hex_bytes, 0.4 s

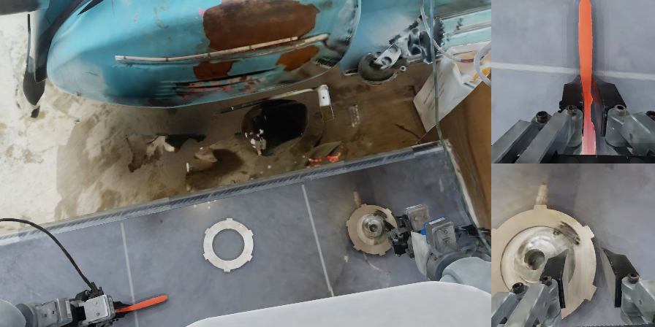R 313 1168 255, -19 82 55, 95 0 32, 29. L -242 1177 74, 56 81 17, 29 0 -96, 10. Camera 1191, 0 95 31, 100 0 0

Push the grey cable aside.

800800800800800800B3D7F37FA81380580881EB3E
